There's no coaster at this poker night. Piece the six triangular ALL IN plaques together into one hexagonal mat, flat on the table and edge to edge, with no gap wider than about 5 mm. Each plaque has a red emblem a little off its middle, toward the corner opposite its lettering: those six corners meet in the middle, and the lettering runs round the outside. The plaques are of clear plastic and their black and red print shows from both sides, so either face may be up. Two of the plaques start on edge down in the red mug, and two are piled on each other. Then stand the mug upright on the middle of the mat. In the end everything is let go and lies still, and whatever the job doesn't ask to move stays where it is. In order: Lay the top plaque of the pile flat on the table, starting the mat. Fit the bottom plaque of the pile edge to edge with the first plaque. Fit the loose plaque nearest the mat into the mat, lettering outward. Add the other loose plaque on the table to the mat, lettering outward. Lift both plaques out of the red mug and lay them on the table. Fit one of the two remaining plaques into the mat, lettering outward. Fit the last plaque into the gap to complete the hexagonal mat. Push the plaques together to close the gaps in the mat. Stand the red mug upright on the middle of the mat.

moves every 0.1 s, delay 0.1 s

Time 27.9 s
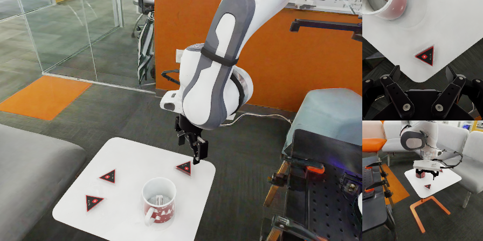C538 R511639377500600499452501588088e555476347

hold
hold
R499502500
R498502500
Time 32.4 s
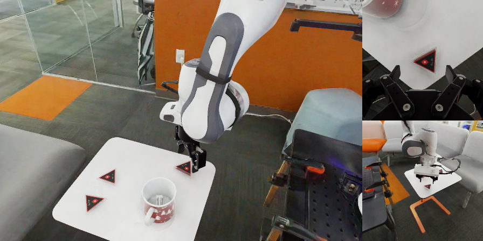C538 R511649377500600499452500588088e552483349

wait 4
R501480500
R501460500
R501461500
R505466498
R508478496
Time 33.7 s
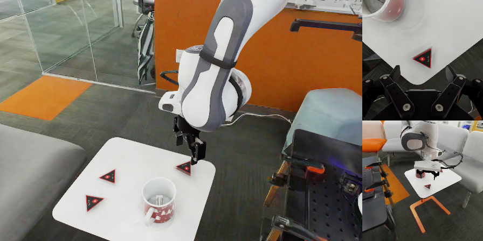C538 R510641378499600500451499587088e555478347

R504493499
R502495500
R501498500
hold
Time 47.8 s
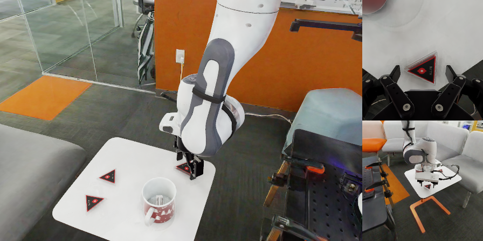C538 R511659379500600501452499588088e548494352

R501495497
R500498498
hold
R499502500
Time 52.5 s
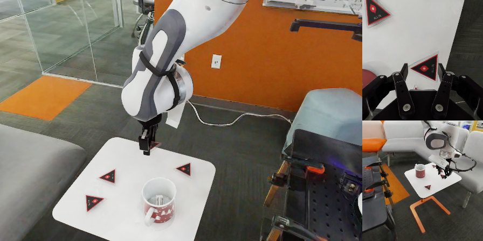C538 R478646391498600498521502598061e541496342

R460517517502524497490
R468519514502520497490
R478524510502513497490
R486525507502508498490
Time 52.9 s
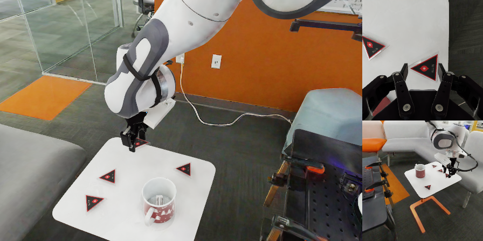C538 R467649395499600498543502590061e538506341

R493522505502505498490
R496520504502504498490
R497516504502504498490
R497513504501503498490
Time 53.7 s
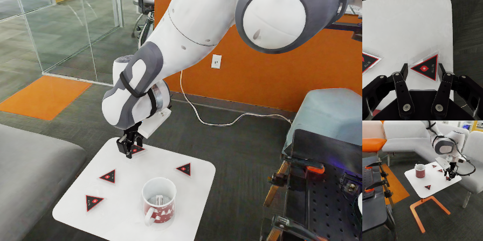C538 R465657395499600499545501589061e536516341

R499509503501502498490
R499506503501502499490
R499503502501503499490
R500502502501503499490
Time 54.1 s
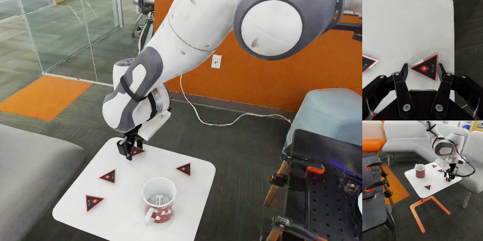C538 R465659396499600499545501589061e536517341

R499502502501502499490
R500502502
R500502501
hold
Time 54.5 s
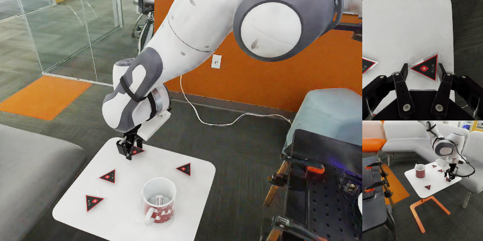C538 R465659396499600499547501588061e536518341

hold
hold
hold
hold
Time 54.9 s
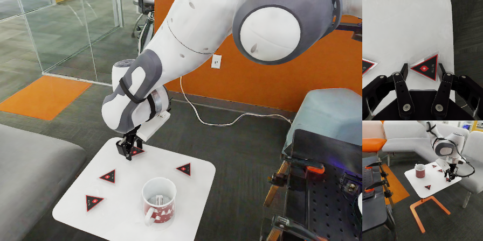C538 R465660396500600500547500588061e536519341

hold
hold
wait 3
R501500500500500500527
R501500500500500500527
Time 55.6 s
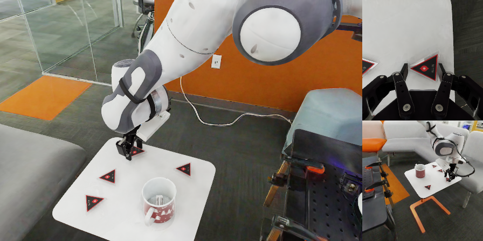C538 R465660396500600500547500588061e536519341

R501500500500500500527
R501500500500500500526
R501500500500500500517
R501500500500500500507
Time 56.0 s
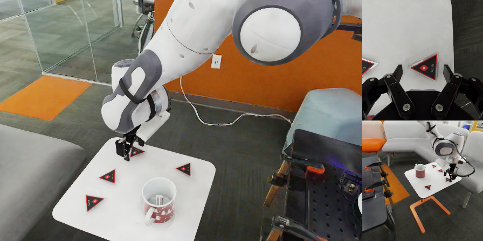C538 R465660396500600500547500588088e536519341

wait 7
R501491500
R501481500
R507467497500505500500
R514454494500510499500
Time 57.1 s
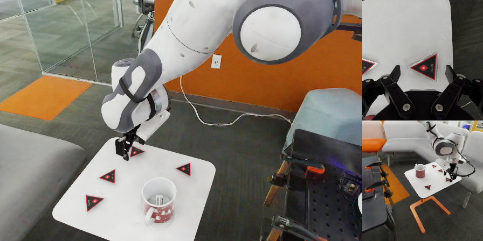C538 R465658397500600500548500588087e536516340

R525458489500516499500
R533467483499521499500
R539479478499524500500
R541488478500526500500
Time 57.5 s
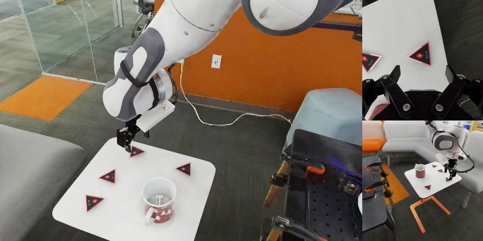C538 R471649395501600500562500578087e537506338

R542492479501527501500
R540492480501527501500
R539491481501527501500
R538489482501527501500
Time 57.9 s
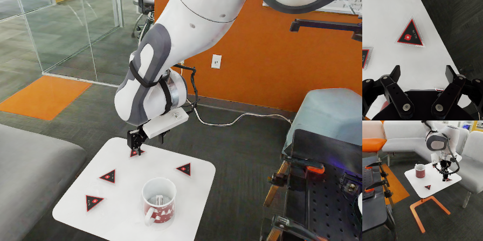C538 R481649391501600499579499562087e537500335

R538488483501527501500
R537489483501527501500
R537489483501527501500
R537489483501527501500
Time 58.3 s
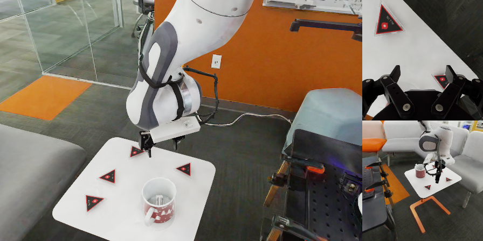C538 R492649387502600499592499538087e538495333

R537491484501527501500
R537493484501527501500
R530502486501522501500
R523509488501517502500
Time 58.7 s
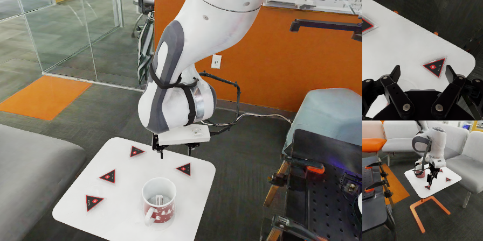C538 R504650383502600499599498510087e539491331

R515514489501513502500
R508512493501510502500
R504513497501506502500
R500514500501504502500
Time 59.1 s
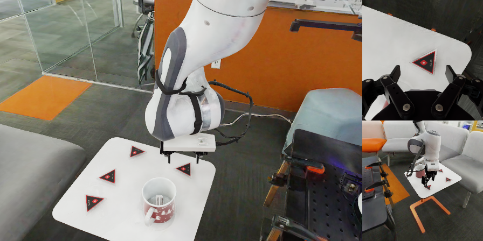C538 R508653380502600499600498501087e539492331

R498514501501503502500
R496511502
R494511503
R493511503
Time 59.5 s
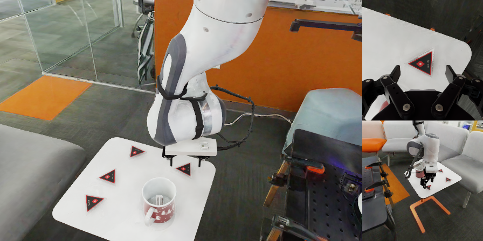C538 R510656380502600499600498500087e538494332

R493513503
R493514503
R493513503
R493510504
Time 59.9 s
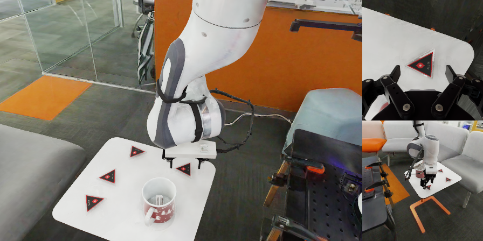C538 R510658379502600499600498499087e538495333

R493507504
R493504504
R493503503
R494503502
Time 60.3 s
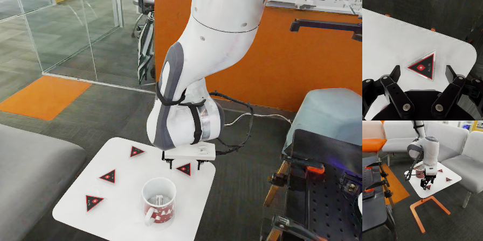C538 R509659380501600500600499498087e538497334

R496503502
R499502501
hold
hold
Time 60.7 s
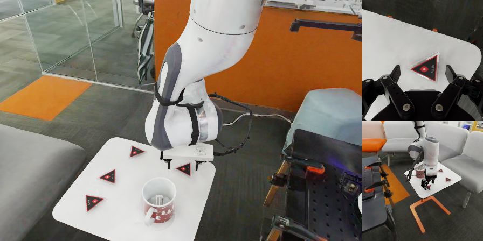C538 R508660380500600500600500497087e538498334

hold
hold
hold
R500499500500500500460
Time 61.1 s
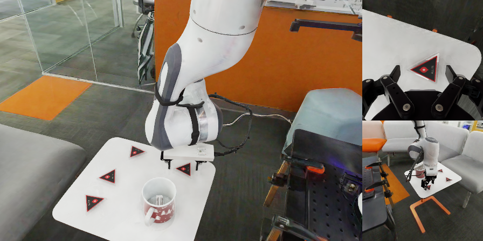C538 R508660380500600500600500498087e538498334

R500499500500500500460
R500499500500500500460
R500499500500500500460
R500499500500500500460
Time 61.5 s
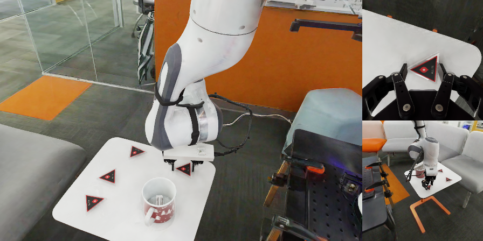C538 R508660380500600500600500498061e538498334

R500499500500500500460
R500499499500500500460
R500499499500500500460
hold
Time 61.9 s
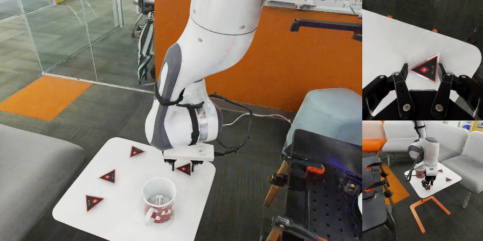C538 R508660380500600500600500498061e538497334

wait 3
R498481500
R496462500
R483459501500499501490
R474461499499499501490
R471470497498499501490
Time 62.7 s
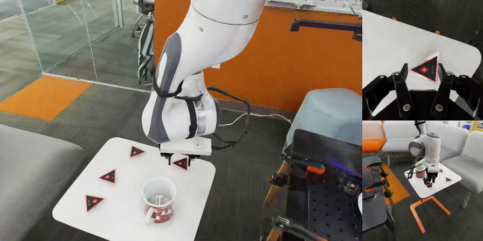C538 R503653382497600502600503499061e538494332

R468482498498500501490
R463492500499500501490
R459498503499500501490
R456502505499500501490
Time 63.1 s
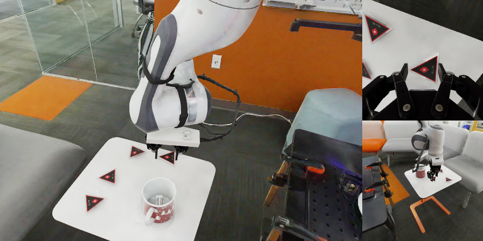C538 R490646381492600500600508502061e539491330

R454505507500500501490
R454508508500500501490
R454512509500500501490
R457515508500500501490
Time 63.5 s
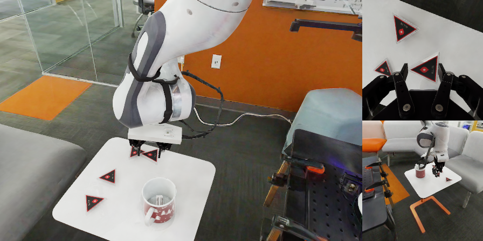C538 R478645381488599499599513503061e538494330

R462516508
R472515507
R483520506
R491522505
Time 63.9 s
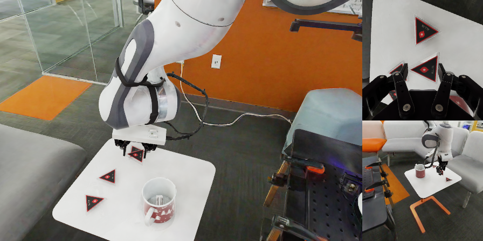C538 R466648382484599499599516504061e535501330

R497521505501501497490
R499520504501501497490
R500518504
R499516504
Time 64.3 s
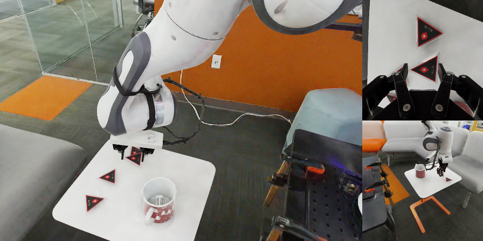C538 R466652383485599499599515504061e534505330

R499515504
R499515504
R499516505
R499514504
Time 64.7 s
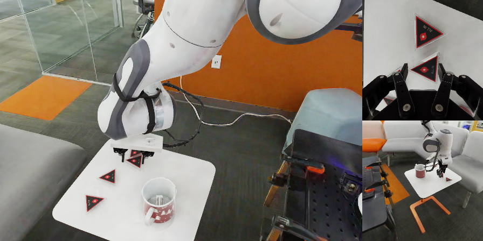C538 R466655383485599499599515505061e534508330

R498511504
R498508503
R498506503
R498505503
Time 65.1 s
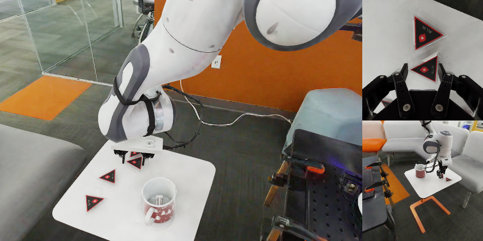C538 R466657383486599499599514505061e534509330

R499506503
R499505503
R500504502
R500503501
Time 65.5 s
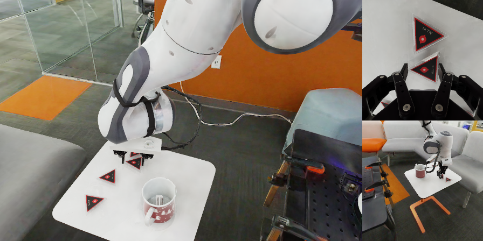C538 R465658383486599500599514503061e533510331

hold
hold
hold
hold
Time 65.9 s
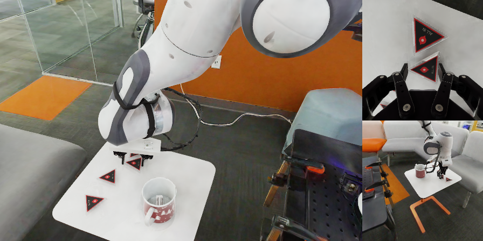C538 R465658384487599500599513503061e533511331

hold
R501499500
R501499500
R501499500
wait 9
R502499502
R504499506
R505499508
R507499510
R505500507
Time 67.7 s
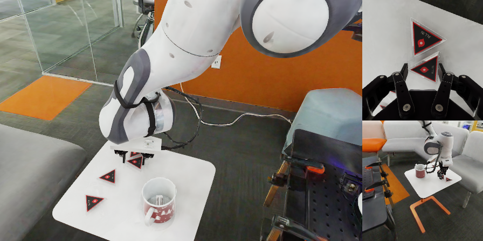C538 R466658385487599500599513502061e533511331

R506500507
R505500506
R505500505
R504500505
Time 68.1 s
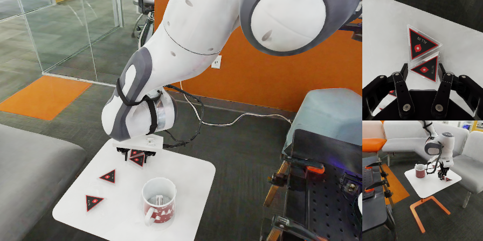C538 R467658387487599500599513501061e534511332

R504500505
R504500504
R504500504
R503500503
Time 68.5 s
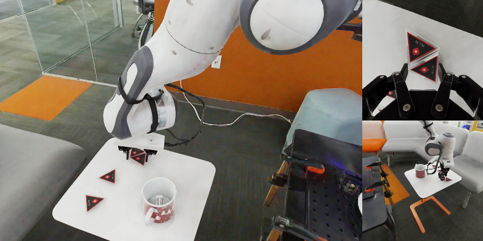C538 R468658389487599501599513501061e534511333

R502500501
hold
hold
hold
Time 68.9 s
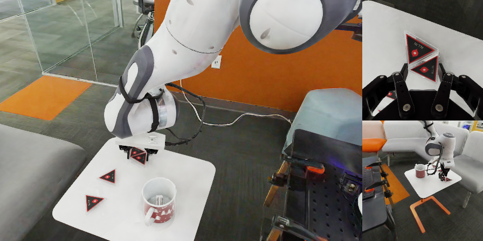C538 R469658390487599501599513501061e534511334

hold
hold
hold
R500500498
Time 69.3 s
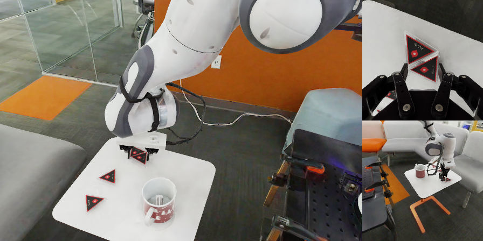C538 R469658390487599500599513503061e534511334

R499499498
hold
hold
R500499500500500501527
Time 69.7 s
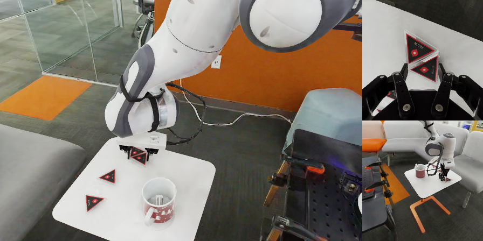C538 R469658390487599500599513503061e534511334

R501500500500500500527
R501500500500500500527
R501500500500501500526
R501500500500500500517
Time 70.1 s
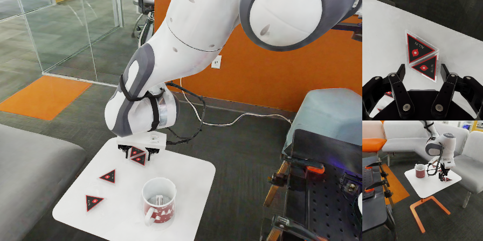C538 R468658390487599499599513503080e534511335

R501500500500500500507
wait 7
R500490500
R500480500
R496469494499507499500
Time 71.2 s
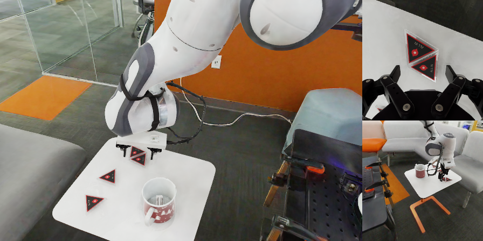C538 R469658390486599499599514503087e535510334

R492462489499513498500
R489468482498520496500
R486478477498525494500
R486490475498527493500
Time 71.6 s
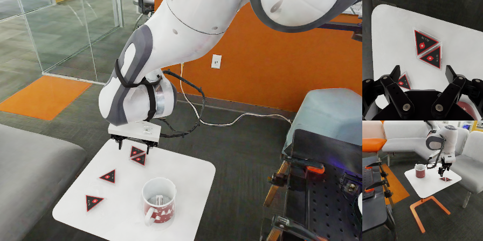C538 R465648387486599498599514492087e535504331

R485498477499528493500
R484502480500528493500
R481504483500528494500
R478506485501528494500
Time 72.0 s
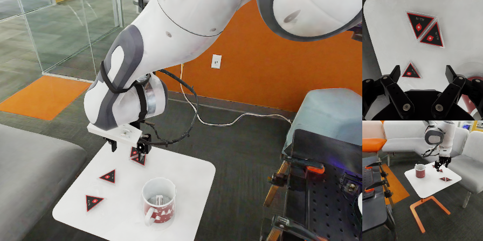C538 R461645377492600497593506463087e533503322

R476508486501528494500
R474510486502528494500
R473512485502528494500
R475521488503525494500
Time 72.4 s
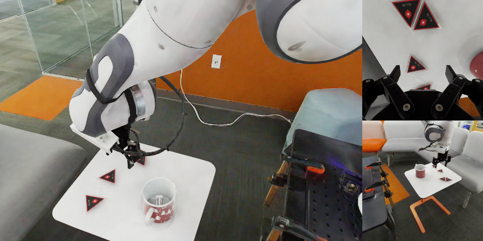C538 R457645372496600497581502442087e532506317

R478528491503521495500
R482532495504516496500
R486527499504511497500
R488524502504506497500
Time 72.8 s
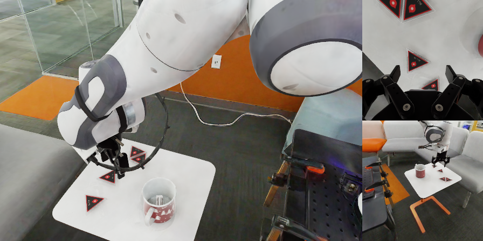C538 R453651367499600497568499426087e530513314

R489521503503504498500
R490519503503503498500
R491516502502502499500
R491515502
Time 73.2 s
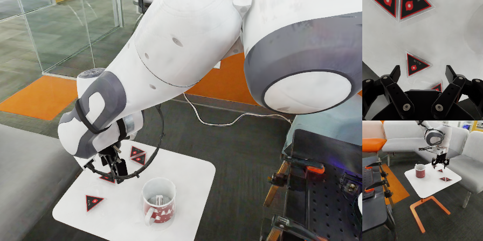C538 R453654367500600498566499425087e530518314

R491515503
R491516503
R491517502
R492516501
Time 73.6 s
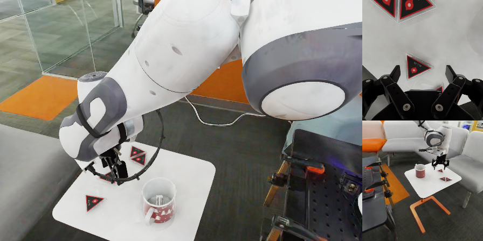C538 R453656368500600498567499425087e530519315

R491514500
R491511500
R491509500
R491508500
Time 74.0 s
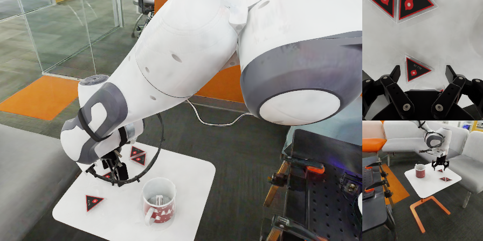C538 R453658368500600498567499426087e530521315

R491507500
R492507500
R493504500
R495501501
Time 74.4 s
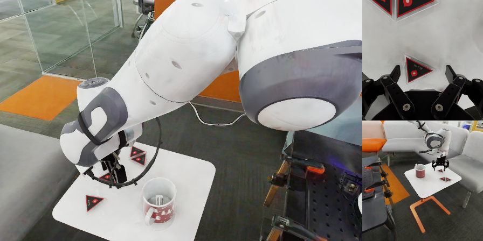C538 R452660368500600499565499424087e530524315

R497498502
R499497502
R500497501
R501498500
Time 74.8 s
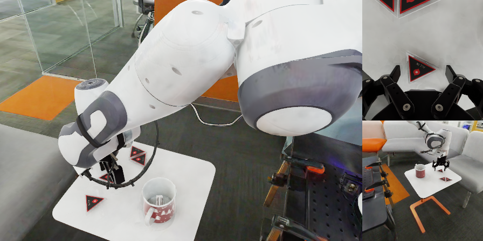C538 R450660368500600499565500424087e530525316

R502499500
R502499499
R502499499
R502499499
R502499499
R502499499
